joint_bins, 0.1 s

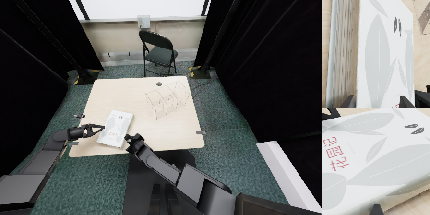R joints 4 -6 59 -69 4 -10 1, 342 219 28, 60 73 -33, 77 -63 0, 0. L joints -13 -38 5 64 93 -42 -64, 382 370 58, 40 -77 -50, -11 -58 81, 37. Torso joints 80. Base. Camera 216 25 620, 48 -1 -88, 0 -100 1

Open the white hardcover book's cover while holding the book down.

128 128 128 128 128 128 128 0 125 127 130 133 126 133 130 93 128 128 128 128
